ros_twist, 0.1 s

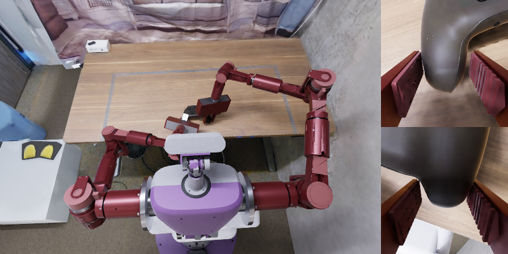R 442 -96 33, -17 15 -97, 27 -94 -20, 40. L 448 30 31, 66 -11 -74, -30 -95 -12, 40. Camera -112 17 1037, 46 -1 -89, -5 -100 -1

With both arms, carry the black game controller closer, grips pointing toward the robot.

right_twist: {linear: {x: -0.001, y: 0.000, z: -0.004}, angular: {x: 0.00, y: 0.00, z: 0.00}}
right_gripper: {position: 0.000}
left_twist: {linear: {x: 0.000, y: 0.000, z: 0.000}, angular: {x: 0.00, y: 0.00, z: 0.00}}
left_gripper: {position: 0.000}
